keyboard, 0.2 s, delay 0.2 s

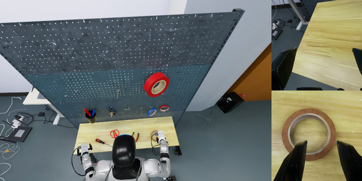R 204 1136 372, -4 75 66, 99 -6 14, 43. L -467 1110 291, -47 48 74, 88 32 35, 82. Camera 1198, -1 77 63, 100 1 0

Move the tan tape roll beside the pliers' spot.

R> a18 s2 k3 q1 j1 x1
